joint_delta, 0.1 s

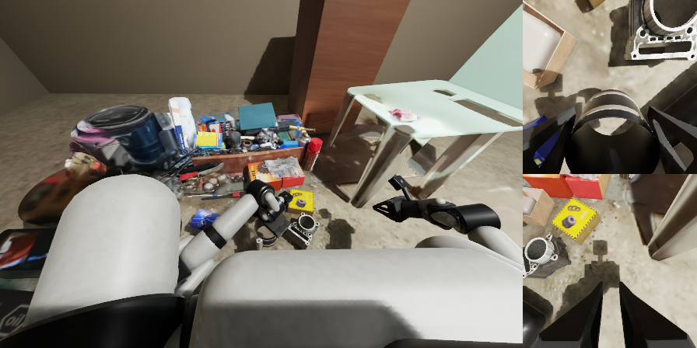R joints 42 56 47 -127 36 46 -46, 398 -386 207, 54 36 -76, 41 -90 -14, 19. L joints -1 22 -41 -119 33 89 19, 365 13 145, 12 -16 -98, -71 -70 3, 87. Torso joints 32. Base. Camera 63 62 747, 69 -2 -73, -2 -100 1

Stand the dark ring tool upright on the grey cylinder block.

R500499488506496490504501 L471450472552491500500493 T506
